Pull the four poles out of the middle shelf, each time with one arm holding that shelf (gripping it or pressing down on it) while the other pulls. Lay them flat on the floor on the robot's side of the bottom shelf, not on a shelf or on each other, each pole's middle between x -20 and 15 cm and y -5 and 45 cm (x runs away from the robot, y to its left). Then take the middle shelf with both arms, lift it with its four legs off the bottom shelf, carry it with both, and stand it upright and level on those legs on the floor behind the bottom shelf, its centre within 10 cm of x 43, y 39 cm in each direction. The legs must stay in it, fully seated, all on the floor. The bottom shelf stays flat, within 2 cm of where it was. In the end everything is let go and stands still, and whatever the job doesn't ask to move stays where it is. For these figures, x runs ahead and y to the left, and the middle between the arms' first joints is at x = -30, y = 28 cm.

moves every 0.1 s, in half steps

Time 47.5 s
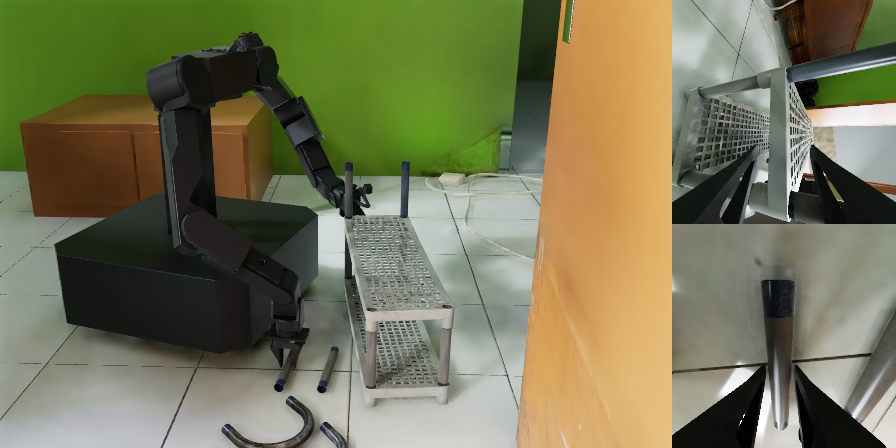C520 R469739637499600499599501483032e421637622 L526678761566527430502406466059e471608839

hold
hold
R500476500 L510508488
R499452498 L520514477
R507430510510502493500 L526512471
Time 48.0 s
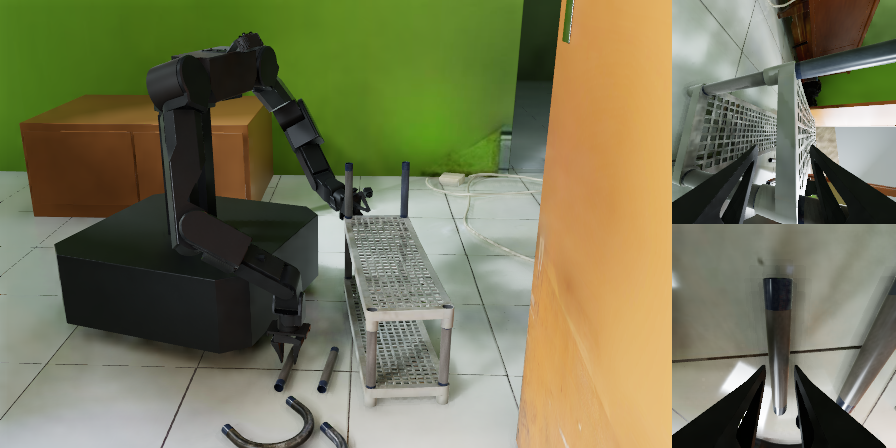C520 R470733637498600497599502484032e419636620 L526681759565528430503406465059e471611838

R506422508515504490500 L533500472
R496422509519504493500 L530500479e497522486
R499448507513502494500 L520500486e491518491
R504446512512502492500 L514494488
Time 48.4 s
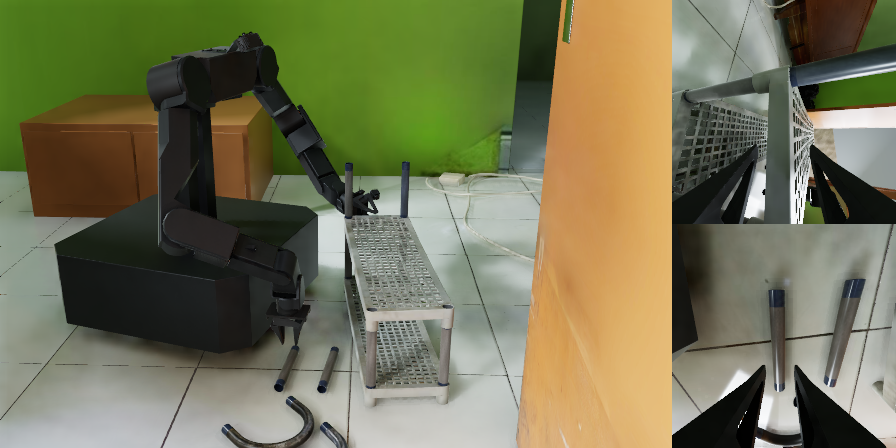C520 R471721638501600506598500482032e412633615 L532680755566527430502406466059e471615835

R496436522517502494500 L503504496
R497424521520502490500 L503504496
R499450507512502492500 L504500494
R500450513514502493511 L504498494501502497494e487510497
